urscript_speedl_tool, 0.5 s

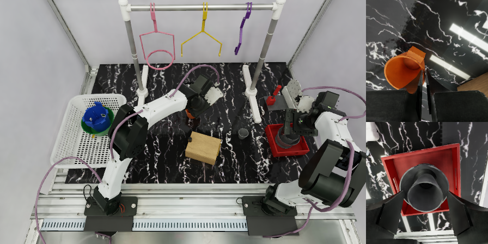R 444 762 399, 2 89 45, 100 2 -9, 74. L 52 780 514, 34 87 36, 51 15 -84, 4. Camera 850, -2 86 51, 100 2 0

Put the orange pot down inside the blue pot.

speedl(in_tool([0.030, -0.005, -0.056, 0.00, 0.00, 0.00]), a=5) # right
rq_move(31) # right
speedl(in_tool([0.007, -0.027, -0.071, 0.05, 0.00, -0.09]), a=5) # left
rq_move(255) # left
